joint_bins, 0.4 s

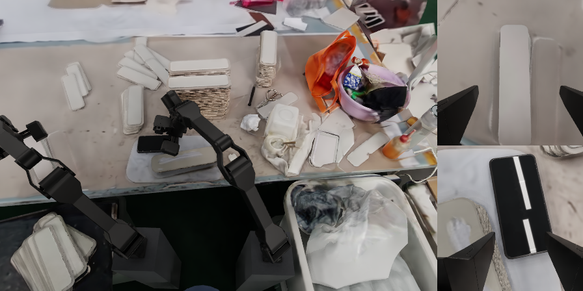R joints 39 137 125 -55 -16 -43, 399 161 76, 11 45 -88, 99 -10 8, 52. L joints 57 124 117 -56 9 16, 308 657 145, 38 30 -87, 63 -78 0, 86. Camera -180 -38 947, 54 0 -84, 3 -100 2

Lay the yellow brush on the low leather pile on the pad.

110 62 32 139 159 192 151 128 128 128 128 128 128 255
